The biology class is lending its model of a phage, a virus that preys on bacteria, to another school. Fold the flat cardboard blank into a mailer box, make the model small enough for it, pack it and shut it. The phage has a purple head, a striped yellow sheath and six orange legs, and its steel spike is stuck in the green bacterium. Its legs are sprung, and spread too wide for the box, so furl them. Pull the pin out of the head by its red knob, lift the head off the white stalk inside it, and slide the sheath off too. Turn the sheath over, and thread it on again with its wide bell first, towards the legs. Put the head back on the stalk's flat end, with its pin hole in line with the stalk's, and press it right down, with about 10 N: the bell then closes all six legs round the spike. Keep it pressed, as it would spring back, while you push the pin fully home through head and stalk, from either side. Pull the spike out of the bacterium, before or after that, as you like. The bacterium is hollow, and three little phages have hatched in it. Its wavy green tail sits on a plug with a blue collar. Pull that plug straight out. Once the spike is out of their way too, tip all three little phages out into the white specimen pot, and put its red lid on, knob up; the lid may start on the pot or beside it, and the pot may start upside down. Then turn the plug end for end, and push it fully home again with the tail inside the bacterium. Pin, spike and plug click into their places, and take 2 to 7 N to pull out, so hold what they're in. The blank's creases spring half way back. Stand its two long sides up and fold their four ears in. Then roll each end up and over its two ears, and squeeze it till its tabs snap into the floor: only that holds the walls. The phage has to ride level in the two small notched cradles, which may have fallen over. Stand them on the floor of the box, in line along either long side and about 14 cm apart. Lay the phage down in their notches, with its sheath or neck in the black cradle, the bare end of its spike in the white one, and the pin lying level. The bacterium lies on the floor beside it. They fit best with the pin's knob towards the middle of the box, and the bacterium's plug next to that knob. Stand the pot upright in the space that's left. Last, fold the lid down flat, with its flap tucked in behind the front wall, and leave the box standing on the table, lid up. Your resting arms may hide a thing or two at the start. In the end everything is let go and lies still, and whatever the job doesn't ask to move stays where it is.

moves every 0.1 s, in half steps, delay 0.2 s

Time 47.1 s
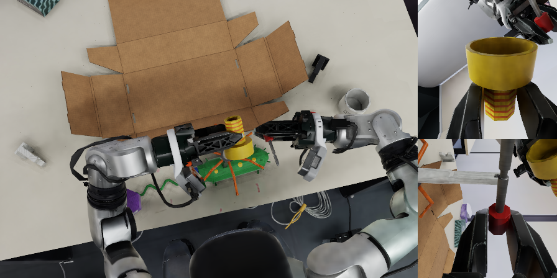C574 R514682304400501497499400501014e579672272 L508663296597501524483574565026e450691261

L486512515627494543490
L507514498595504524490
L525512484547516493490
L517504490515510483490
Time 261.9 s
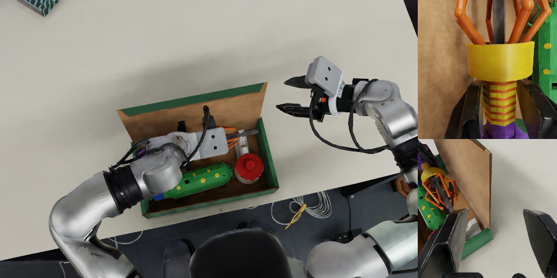C574 R528689324418551525534510593050e579661270 L485710306518593533520529406027e446659263

L501496502
hold
hold
hold
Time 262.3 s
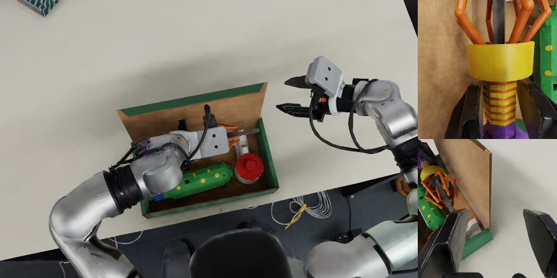C574 R528689323418551525534510593050e579661270 L486709306519592534520530407027e447659263

L499518498485498500490
L497536495471496501490
L497558497477496502490
L492564500489496503490
L494560499
L496550499
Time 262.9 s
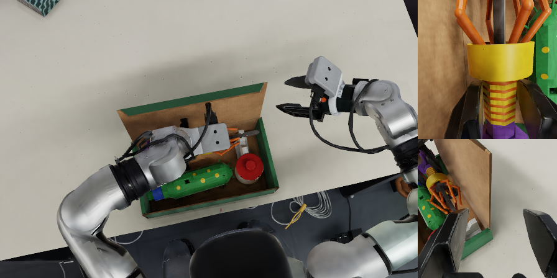C574 R528689323418551525534510593050e579661270 L486715306519595524521520404027e449661265

L498542500
L499538498
L499532498
L497526497
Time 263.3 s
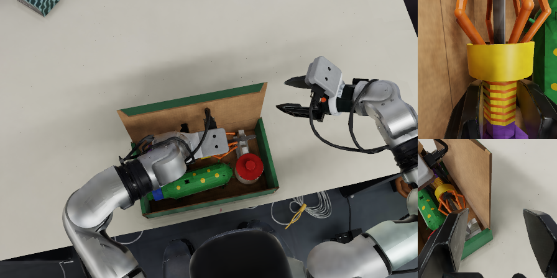C574 R528689323418551525534510593050e579661270 L486723306518596523522519404027e449666266

L499524498
L499522498
L499524498
L498524500
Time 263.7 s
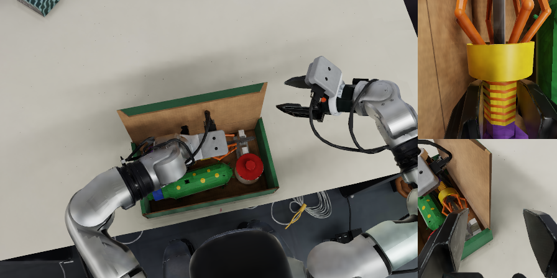C574 R528689323418551525534510593050e579661270 L486726306518596523522519404027e450668266

L498518500
L497512497
L495510495
L496510493
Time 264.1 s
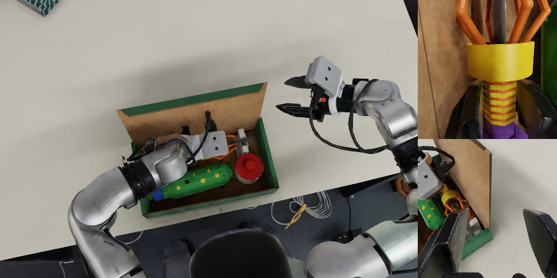C574 R528689323418551525534510593050e579661270 L486728307518595524521520404027e450670267

L498510493
L496508493
L497506495
L499504496
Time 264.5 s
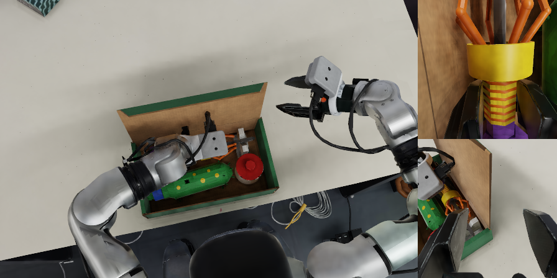C574 R528689323418551525534510593050e579661270 L486729307518596523521519404027e450670267

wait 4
L500502500
L500502500498502500514
L500502500498502500506
hold
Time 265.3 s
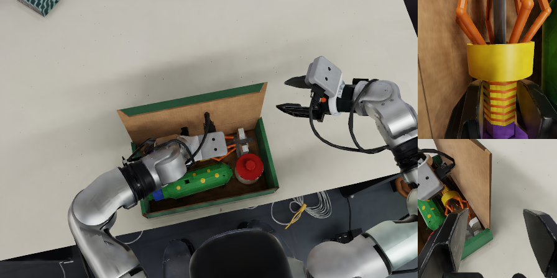C574 R528689323418551525534510593050e579661270 L485730306517596523522519404028e450670267

hold
hold
hold
hold
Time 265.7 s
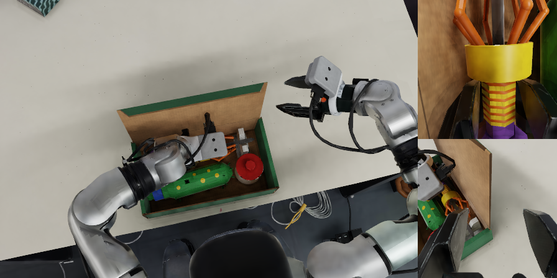C574 R528689323418551525534510593050e579661270 L485730306518596522521518404033e450670267

L500484498
L500468498
L499454496
L504448493
